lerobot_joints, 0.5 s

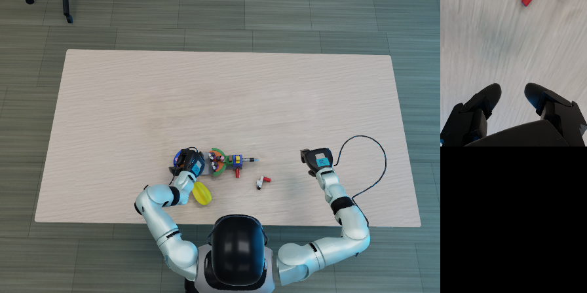R joints -65 -85 80 6 0 3 -12, 323 -262 149, 1 1 -100, 90 44 2, 30, tips -11 63 126, -11 100 124, -47 42 56. L joints -88 53 -128 -6 35 54 4, 339 194 87, 34 60 -72, 66 -70 -28, 89, tips 18 26 125, 20 132 131, 46 40 54. Camera 59 57 1200, 30 0 -95, 3 -100 1
{"right_j1.pos": -65.0, "right_j2.pos": -85.3, "right_j3.pos": 80.1, "right_j4.pos": 6.4, "right_j5.pos": -0.3, "right_j6.pos": 3.0, "right_j7.pos": -11.5, "right_grip.pos": 31, "right_thumb_x.pos": -11.4, "right_thumb_y.pos": 62.8, "right_thumb_z.pos": 126.4, "right_index_x.pos": -11.0, "right_index_y.pos": 100.2, "right_index_z.pos": 124.4, "right_middle_x.pos": -46.9, "right_middle_y.pos": 42.3, "right_middle_z.pos": 55.7, "left_j1.pos": -87.7, "left_j2.pos": 52.5, "left_j3.pos": -128.4, "left_j4.pos": -5.6, "left_j5.pos": 34.6, "left_j6.pos": 54.4, "left_j7.pos": 4.5, "left_grip.pos": 95, "left_thumb_x.pos": 18.4, "left_thumb_y.pos": 26.2, "left_thumb_z.pos": 124.9, "left_index_x.pos": 19.7, "left_index_y.pos": 131.8, "left_index_z.pos": 130.9, "left_middle_x.pos": 45.8, "left_middle_y.pos": 39.6, "left_middle_z.pos": 54.2}

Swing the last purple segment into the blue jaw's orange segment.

{"right_j1.pos": -65.0, "right_j2.pos": -85.3, "right_j3.pos": 80.1, "right_j4.pos": 6.4, "right_j5.pos": -0.3, "right_j6.pos": 3.0, "right_j7.pos": -11.5, "right_grip.pos": 37, "right_thumb_x.pos": -11.4, "right_thumb_y.pos": 62.9, "right_thumb_z.pos": 126.4, "right_index_x.pos": -10.9, "right_index_y.pos": 99.8, "right_index_z.pos": 124.3, "right_middle_x.pos": -46.9, "right_middle_y.pos": 42.3, "right_middle_z.pos": 55.6, "left_j1.pos": -75.8, "left_j2.pos": 45.6, "left_j3.pos": -125.1, "left_j4.pos": 5.4, "left_j5.pos": 34.8, "left_j6.pos": 60.4, "left_j7.pos": 11.9, "left_grip.pos": 100, "left_thumb_x.pos": 18.2, "left_thumb_y.pos": 26.7, "left_thumb_z.pos": 125.1, "left_index_x.pos": 19.6, "left_index_y.pos": 131.2, "left_index_z.pos": 131.0, "left_middle_x.pos": 45.8, "left_middle_y.pos": 39.6, "left_middle_z.pos": 54.1}
